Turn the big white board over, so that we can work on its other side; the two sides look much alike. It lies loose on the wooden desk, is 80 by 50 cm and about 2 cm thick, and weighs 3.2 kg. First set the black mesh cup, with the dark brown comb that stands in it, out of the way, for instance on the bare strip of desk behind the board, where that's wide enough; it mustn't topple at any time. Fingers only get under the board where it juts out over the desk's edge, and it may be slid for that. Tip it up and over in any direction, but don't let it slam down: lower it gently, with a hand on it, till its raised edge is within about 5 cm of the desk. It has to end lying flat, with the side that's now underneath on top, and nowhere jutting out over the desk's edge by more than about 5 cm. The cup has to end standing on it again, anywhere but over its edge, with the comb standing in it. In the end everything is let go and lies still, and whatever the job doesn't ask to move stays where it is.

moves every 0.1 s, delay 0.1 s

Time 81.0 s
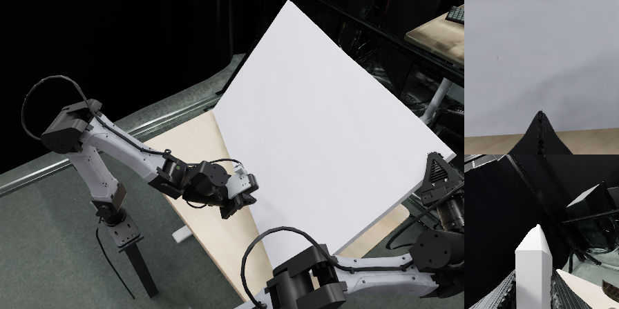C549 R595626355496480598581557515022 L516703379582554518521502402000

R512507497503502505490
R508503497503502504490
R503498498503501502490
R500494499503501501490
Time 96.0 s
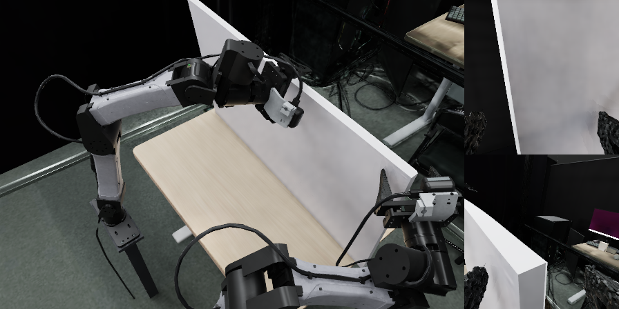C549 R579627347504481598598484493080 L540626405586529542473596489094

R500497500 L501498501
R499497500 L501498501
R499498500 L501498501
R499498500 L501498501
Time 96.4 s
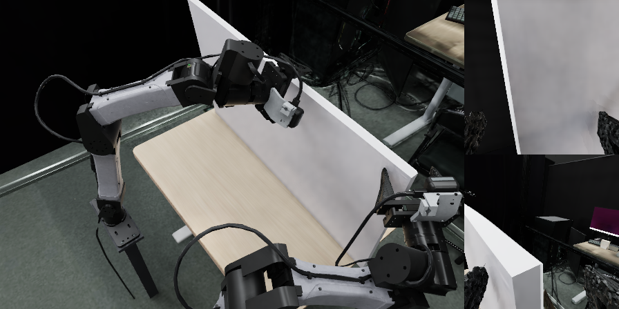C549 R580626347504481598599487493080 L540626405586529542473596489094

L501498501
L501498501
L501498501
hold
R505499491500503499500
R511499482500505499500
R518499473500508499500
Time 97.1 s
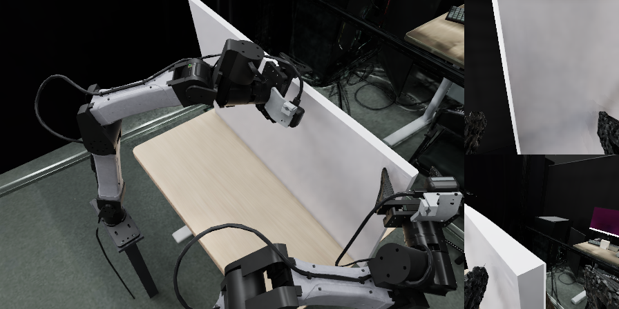C549 R580626346505481598599487492080 L540626405586529542473596489094

R522500468500510499500
R525509468500515500500 L500499499499500501500
R528517469501519501500 L499500499499500502500
R530524467501524502500 L498500498498500504500
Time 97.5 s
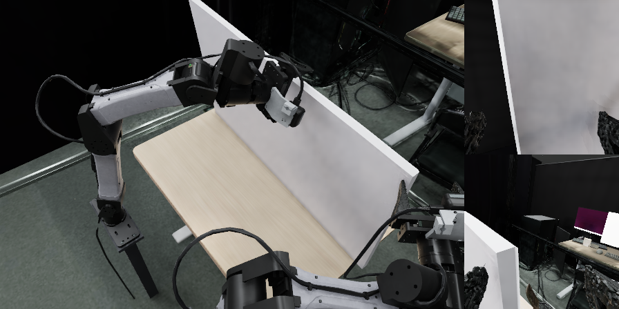C549 R585625336516480597597485480080 L540626405586529542473596489094

R532528465500528501500 L496502497497501506500
R534538467497527507500 L495506497496501509500
R535546471494525514500 L494509496495500510500
R533553476491521520500 L493513495494500511500
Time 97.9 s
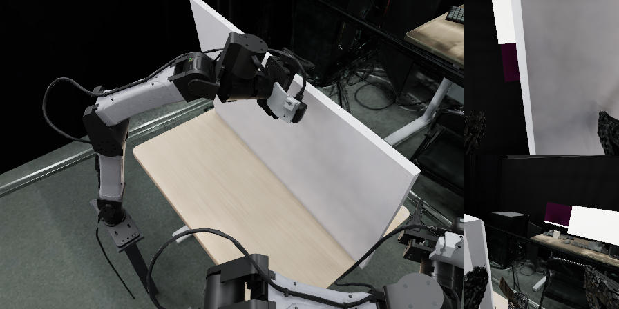C549 R592629327540480589589487457080 L541624405585531542471595488094

R530558479490518525500 L491515494494500511500
R527561480489516527500 L490517493495501511500
R524559481489514528500 L489517493495501510500
R521553482489513526500 L489517492496500509500
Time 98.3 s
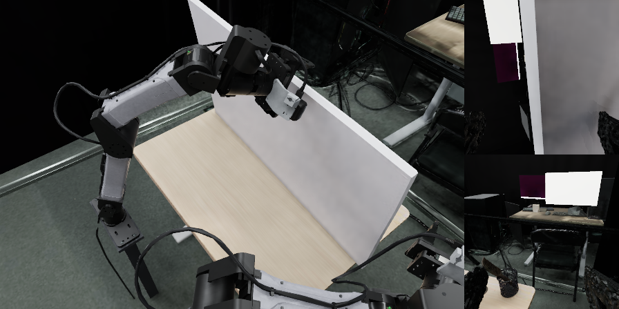C549 R601643321560499580580504441080 L540623405584537541466593485094

R521552482489513526500 L490517492497500508500
R521556483489512527500 L491517492498500508500
R523561483490511528500 L490518492498500508500
R519558487492509525500 L488519492497499509500
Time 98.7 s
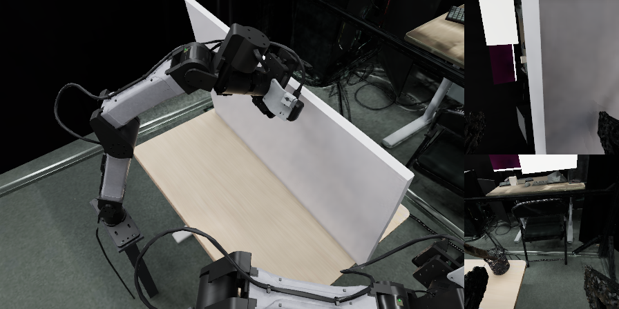C549 R606652315569522569567515428080 L538624404583539539465592483094

R514551491494506521500 L486520492497499510500
R509536496496502513500 L486520492497499511500
R507522500498499507500 L486519492497500511500
R506514503500497502500 L489518494498499510500
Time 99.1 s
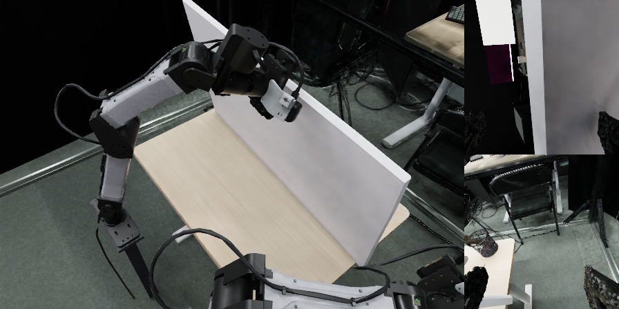C549 R609663311569541559555522420080 L537625403582542539463591482094

R506510504501496500500 L493516495499499507500
R507509505501496499500 L497515496499499506500
R507509505501496499500 L498514497499499505500
R506507505501496499500 L498514497499499505500
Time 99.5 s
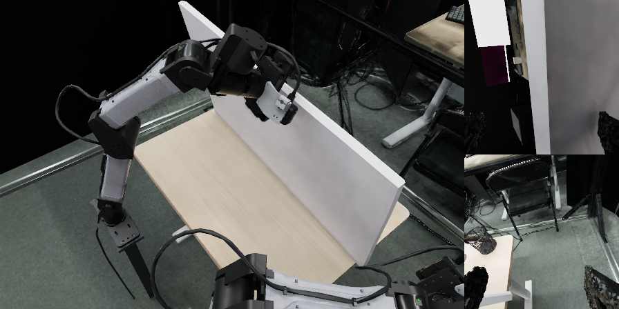C549 R610665310569543558554523419080 L535625402581544538460590481094

R504502504501496498500 L498514497499499505500
R502495504501497497500 L498514498499499505500
R501492504501497496500 L498514500500499505500
R501492503501498497500 L498513500500499505500
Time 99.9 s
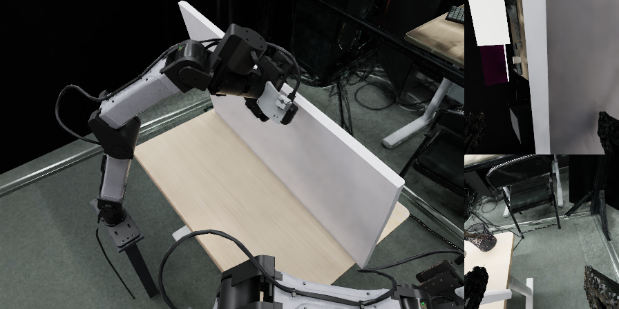C549 R611668311567544560556524420080 L535626402581545538460589480094

R501495501 L498509500500500504500
R501498500 L498502501
hold
R500503500
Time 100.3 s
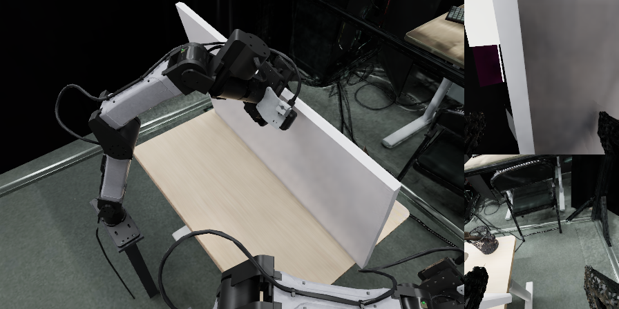C549 R611665312567541561558523422080 L534629401579548538456588480094

R500503500
R500503499
R500503499
R500503500
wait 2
R500502499
hold
L501498500501500500460
L501498500501500500460
L502492501501500496460
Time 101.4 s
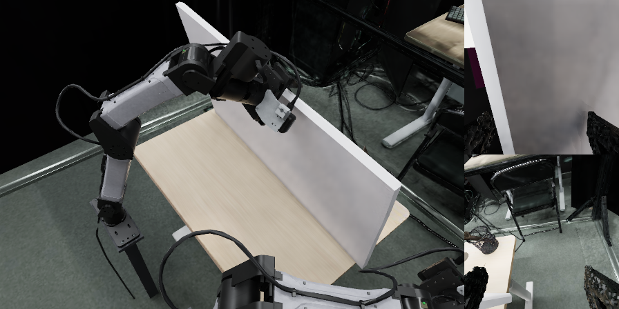C549 R611666312567541562558523422080 L534632401577552537452585480069

L503486501501500494460
L504486502501499493460
L504486502501499494460
L504486502501499494490
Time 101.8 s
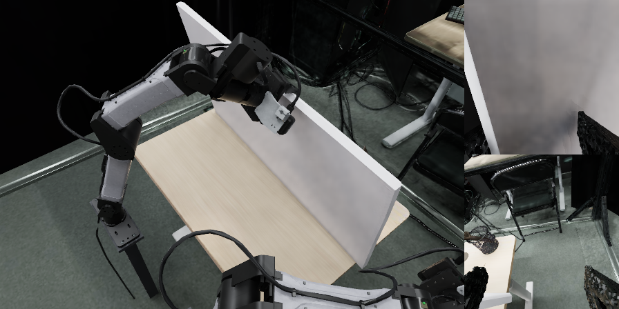C549 R611666312567541562558523422080 L533632400576553537451585479061

L504486502501499493490
L506486503502499493490
L506486504502499493490
L506486504502499493490
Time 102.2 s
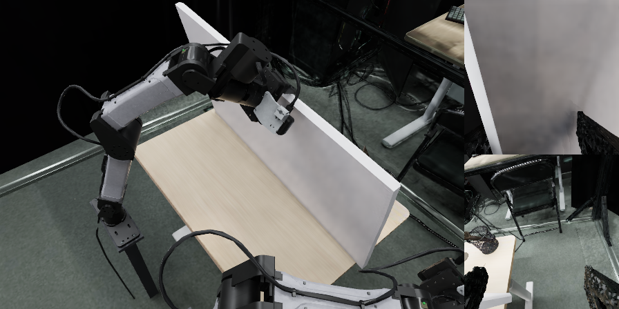C549 R611666312567541561558523422080 L533633400576554537450584479060

L506486504502499493490
L506486504502499493490
L506486504502499493490
L506486504502499493490
L506486504502499493490
L506486504502499493490
L506486504502499493490
L506486504502499493490
L505486503502499493490
L504486502502499494490
L503486502502499494490
L501487500502499494490
L498487499501499495490
L496488497501499496490
L493488496501499497490
L491489494
L488490493500500498490
